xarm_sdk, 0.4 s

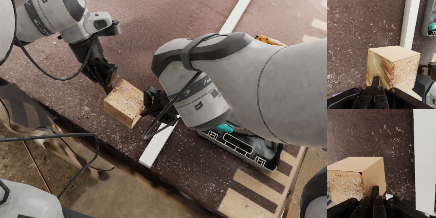R 373 89 114, -3 56 -83, -31 -79 -52, 0. L 401 209 126, -26 -50 -83, -11 -84 54, 0. Camera 5 5 847, 48 5 -88, 29 -95 11
right.set_servo_cartesian([373.0, 89.0, 114.3, -147.8, 11.6, -14.2])
right.set_gripper_position(0)
left.set_servo_cartesian([401.2, 208.7, 126.3, 146.9, 9.5, -13.7])
left.set_gripper_position(0)

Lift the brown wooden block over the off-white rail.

right.set_servo_cartesian([363.6, 52.4, 134.0, -144.6, 10.0, -12.3])
left.set_servo_cartesian([380.2, 127.0, 134.8, 145.3, 9.9, -11.9])
